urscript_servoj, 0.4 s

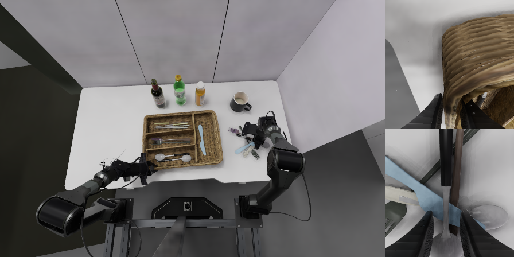R joints -9 112 -62 -13 49 -67, 314 -396 33, -7 -12 -99, 91 -42 -2, 25. L joints -21 81 -19 -68 28 -52, 175 140 68, 15 -52 -84, 99 7 13, 17. Camera 29 -39 1012, 35 -1 -94, -2 -100 1
servoj([-0.1655, 1.9582, -1.0848, -0.2232, 0.8484, -1.1744]) # right
rq_move(191) # right
servoj([-0.3747, 1.4067, -0.3394, -1.1809, 0.4907, -0.8993]) # left
rq_move(211) # left

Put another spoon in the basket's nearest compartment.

servoj([-0.1651, 1.9582, -1.0664, -0.2223, 0.8286, -1.1644]) # right
rq_move(188) # right
rq_move(236) # left
